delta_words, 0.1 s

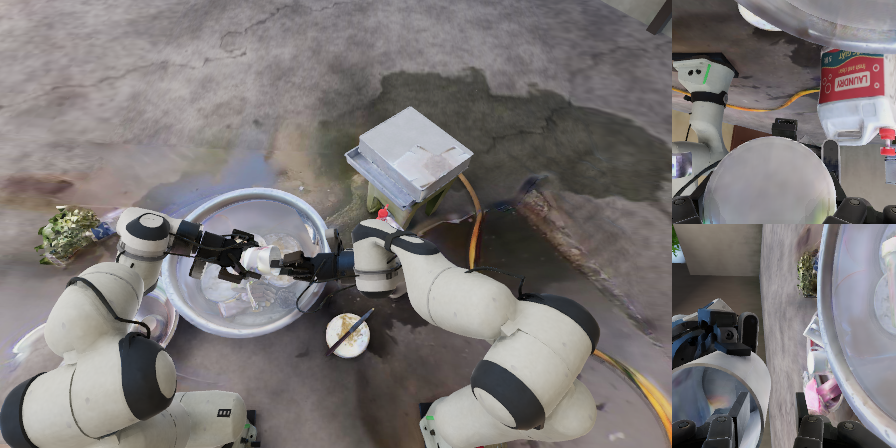R -162 941 470, -98 21 8, 20 98 -2, 38. L -197 915 470, 91 39 -12, 10 9 99, 77. Camera 1282, 0 84 55, 100 0 0

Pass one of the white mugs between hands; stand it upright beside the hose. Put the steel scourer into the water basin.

R near 1 close 38 L left 1 down 1 away 2 tipaway 0 close 40
